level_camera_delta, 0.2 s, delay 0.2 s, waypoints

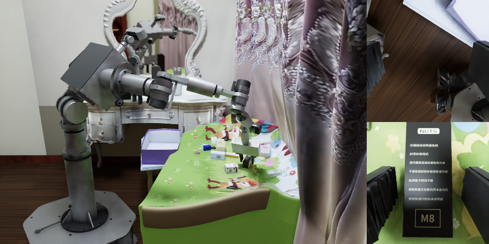R 356 815 1615, 20 87 45, 91 0 -41, 54. L -323 640 2182, -1 100 -1, 60 0 -80, 72. Camera 852, 0 34 94, 100 0 0

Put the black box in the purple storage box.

R499511500500502501491 L502500498500500500500
